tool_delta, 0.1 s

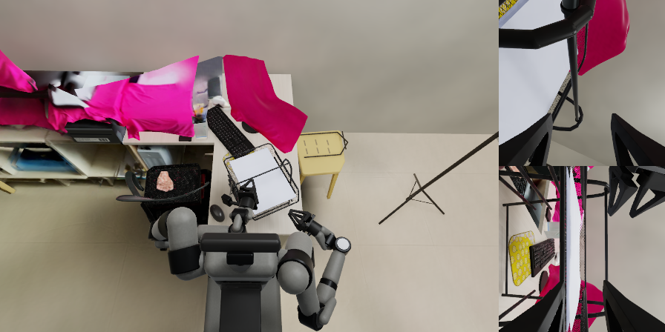R 197 1072 384, -80 2 60, -1 -100 2, 31. L 27 996 480, 22 29 93, -17 -93 33, 49. Camera 1314, 1 87 50, 100 -1 0

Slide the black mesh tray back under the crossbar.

R500500495500500501501 L501505496498500500501
